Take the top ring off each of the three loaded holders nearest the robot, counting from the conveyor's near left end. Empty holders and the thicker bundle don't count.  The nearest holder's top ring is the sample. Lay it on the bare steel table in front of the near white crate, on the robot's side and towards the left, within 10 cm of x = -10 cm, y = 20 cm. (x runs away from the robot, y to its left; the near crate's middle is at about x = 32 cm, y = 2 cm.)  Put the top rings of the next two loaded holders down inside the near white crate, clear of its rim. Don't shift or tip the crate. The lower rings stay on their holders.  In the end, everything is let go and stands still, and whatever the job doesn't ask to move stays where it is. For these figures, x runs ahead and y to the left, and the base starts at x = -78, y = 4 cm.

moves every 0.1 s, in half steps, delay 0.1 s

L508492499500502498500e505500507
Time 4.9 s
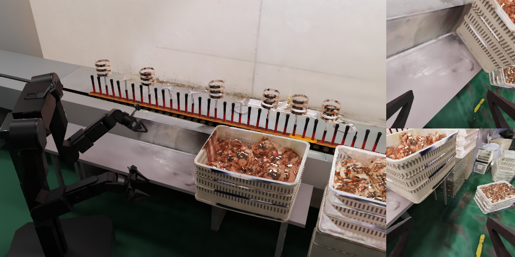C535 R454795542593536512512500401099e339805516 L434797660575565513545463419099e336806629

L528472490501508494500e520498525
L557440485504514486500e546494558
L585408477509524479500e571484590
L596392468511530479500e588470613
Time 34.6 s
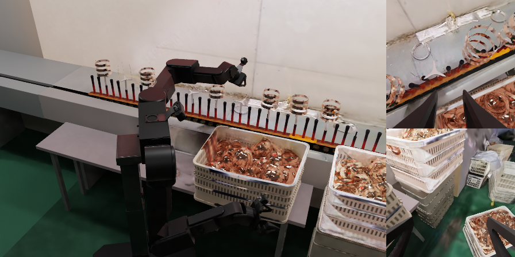C535 R587795499593536511512500401099e473805473 L568735679551572548568500427033e477708679

B519490500
B519490500
B518490500
B518491500
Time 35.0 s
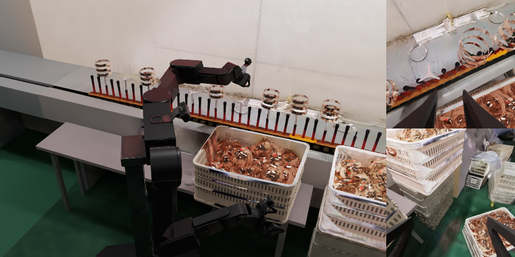C535 R592795497593536511512500401099e477805471 L573735677551572548568500427033e482708678

B518491500
B519491500
B519490500
B519490500
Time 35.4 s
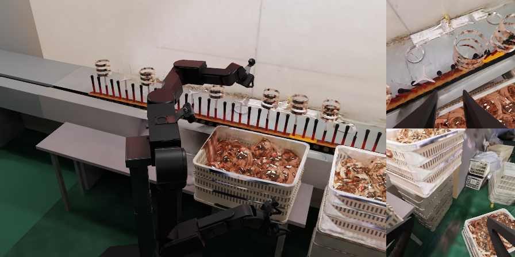C535 R597795496593536511512500401099e482805470 L577735676551572548568500427033e486708676

B519490500
B519490500
B519490500
B519490500
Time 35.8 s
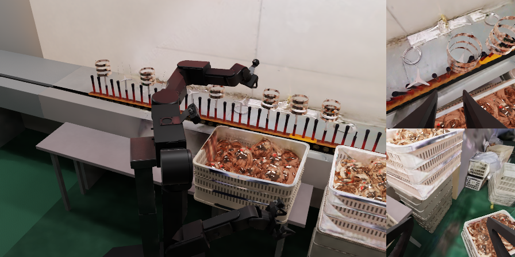C535 R602795494593536511512500401099e487805468 L582735674551572548568500427033e491708674

B519490500
B519490500
B519490500
B518490500
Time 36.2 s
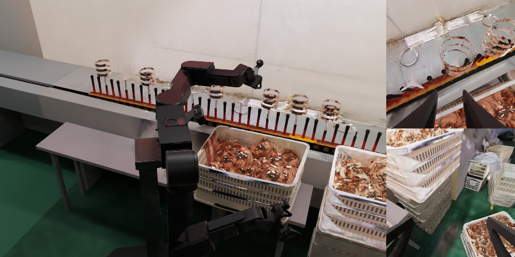C535 R606795493593536511512500401099e492805467 L587735672551572548568500427033e496708673

B518491500
B518491500
B519491500
B519490500
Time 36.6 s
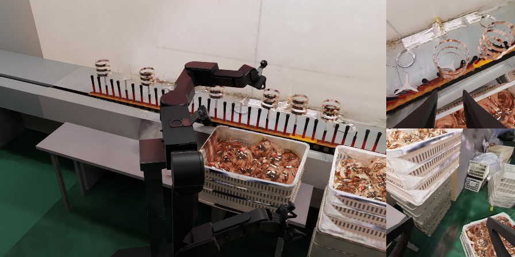C535 R611795491593536511512500401099e497805465 L592735671551572548568500427033e501708671

B519490500
B519490500
B519490500
B519490500
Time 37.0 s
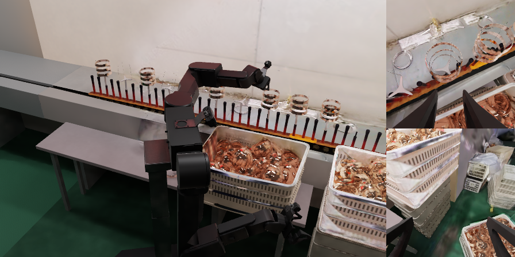C535 R616795489593536511512500401099e501805463 L597735669551572548568500427033e506708670

B519490500
B519490500
B514493500
B510495500
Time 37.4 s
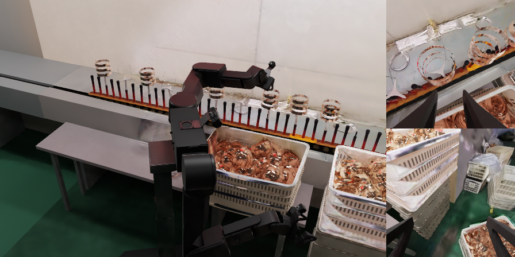C535 R621795488593536511512500401099e506805462 L602735668551572548568500427033e510708668

B505497500
hold
hold
hold
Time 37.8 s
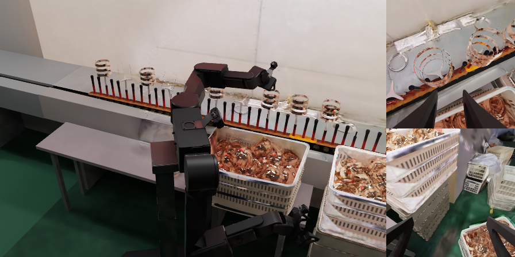C535 R623795487593536511512500401099e508805461 L603735667551572548568500427033e513708667

L518520515493494505500
L536538530488488510500
L545546535486484512500
L545552537486484514500
L544556541486484514500
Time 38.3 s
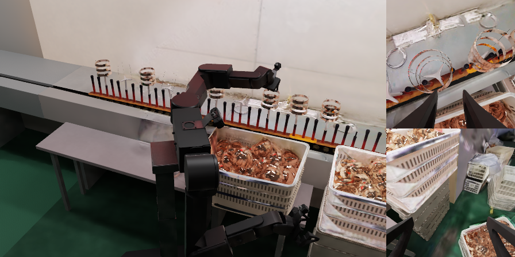C535 R623795488593536512512500401099e508805461 L609740672544577546573499432033e519709666

L542552541486484514500
L531552533491488509500
L522546530495494503500
L511542520e510512498
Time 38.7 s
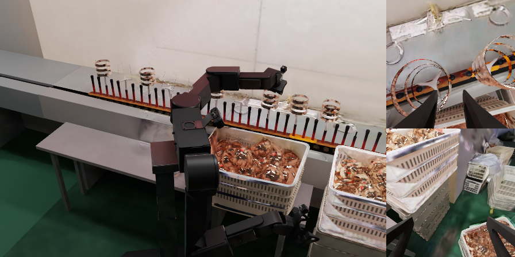C535 R623795487593536511512500401099e508805461 L616748678536582544577500437033e527711663

L508532513
L507518507
L506514501
L504512499
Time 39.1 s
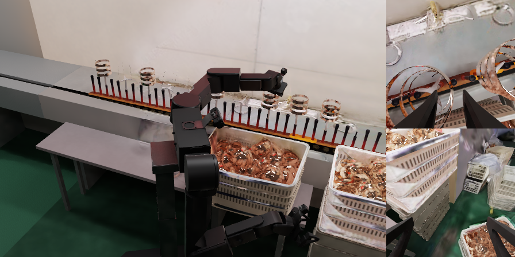C535 R623795487593536511512500401099e508805461 L618752681536582544578500437033e528712663

L503512496
L503512496
L503512494
L503512494
L503508496
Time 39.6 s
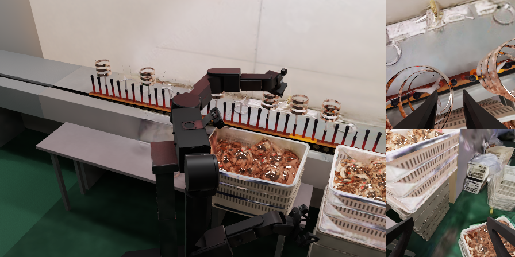C535 R623795487593536511512500401099e508805461 L618753681535583544578500437033e528712663

hold
hold
L500500500500500500467
L500500500500500500467
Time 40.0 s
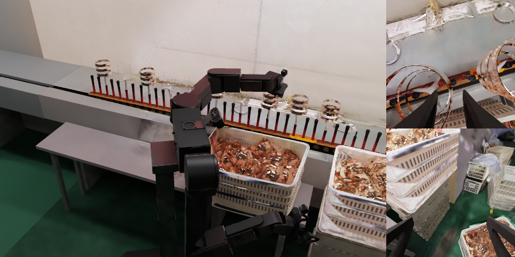C535 R623795487593536511512500401099e508805461 L618754681535583544578500437027e529713663

L500500500500500500481
hold
hold
hold
